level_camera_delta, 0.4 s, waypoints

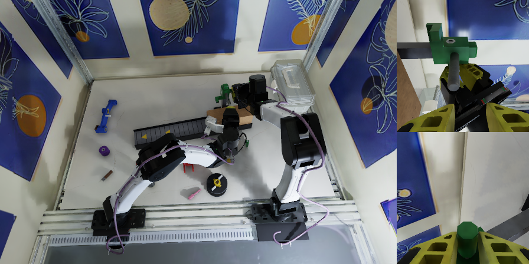R 132 780 700, -42 48 77, 9 87 -49, 16. L 107 762 580, 7 -4 100, -3 -100 -3, 25. Camera 941, -3 85 53, 100 3 0

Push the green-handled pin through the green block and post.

R469499487499488505484 L501514500497500504499
